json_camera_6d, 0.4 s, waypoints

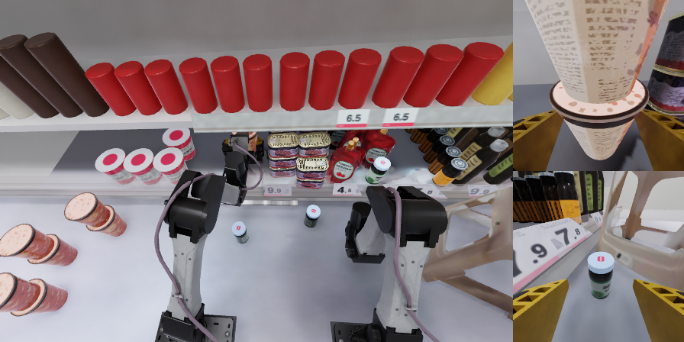R 469 163 729, 96 -17 24, 28 77 -57, 83. L -44 -115 848, 10 -81 58, 99 3 -12, 93. Camera 700, -8 -56 -82
{"right": {"position": [0.469, 0.163, 0.729], "rotation": [0.086, -0.612, -0.786, 0.276, 0.773, -0.572], "gripper": 0.083}, "left": {"position": [-0.044, -0.115, 0.848], "rotation": [-0.082, -0.586, -0.806, 0.992, 0.032, -0.124], "gripper": 0.093}}

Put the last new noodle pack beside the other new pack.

{"right": {"position": [0.469, 0.163, 0.729], "rotation": [0.085, -0.616, -0.783, 0.276, 0.770, -0.575], "gripper": 0.083}, "left": {"position": [-0.059, -0.040, 0.767], "rotation": [-0.078, -0.613, -0.786, 0.992, 0.032, -0.122], "gripper": 0.094}}
